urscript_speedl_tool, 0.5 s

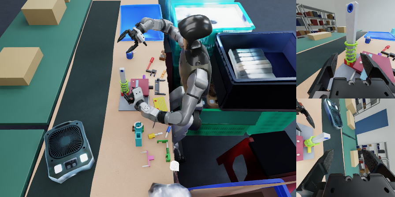R -125 636 836, -72 41 -57, -54 -83 9, 68. L -105 831 708, -58 3 82, 82 4 58, 56. Camera 948, 0 79 61, 100 0 0

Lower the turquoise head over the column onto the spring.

speedl(in_tool([0.000, 0.000, 0.000, 0.00, 0.00, 0.00]), a=5) # right
rq_move(40) # right
speedl(in_tool([-0.010, -0.008, -0.057, 0.19, -0.05, 0.00]), a=5) # left
rq_move(82) # left
